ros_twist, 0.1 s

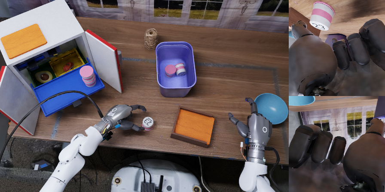R 475 -276 167, 75 31 -58, -61 67 -43, 76, tips -67 -120 237, -65 -208 236, -22 -139 132, -6 -145 127, 10 -152 120. L 428 114 60, 1 -69 -73, 100 5 -2, 74, tips -62 127 223, -63 214 223, -24 151 121, -4 154 117, 18 153 117. Camera 25 59 1118, 44 5 -90, 11 -99 0

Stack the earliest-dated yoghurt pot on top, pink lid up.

right_twist: {linear: {x: 0.000, y: 0.000, z: 0.000}, angular: {x: 0.00, y: 0.00, z: 0.00}}
right_gripper: {position: 0.077}
right_thumb: {thumb_x: 0.000, thumb_y: 0.000, thumb_z: 0.000}
right_index: {index_x: 0.000, index_y: 0.000, index_z: 0.000}
right_middle: {middle_x: 0.000, middle_y: 0.000, middle_z: 0.000}
right_ring: {ring_x: 0.000, ring_y: 0.000, ring_z: 0.000}
right_little: {little_x: 0.000, little_y: 0.000, little_z: 0.000}
left_twist: {linear: {x: 0.002, y: -0.008, z: -0.006}, angular: {x: 0.00, y: 0.00, z: 0.00}}
left_gripper: {position: 0.076}
left_thumb: {thumb_x: 0.000, thumb_y: 0.000, thumb_z: 0.000}
left_index: {index_x: 0.000, index_y: 0.000, index_z: 0.000}
left_middle: {middle_x: 0.000, middle_y: 0.000, middle_z: 0.000}
left_ring: {ring_x: 0.000, ring_y: 0.000, ring_z: 0.000}
left_little: {little_x: 0.000, little_y: 0.000, little_z: 0.000}
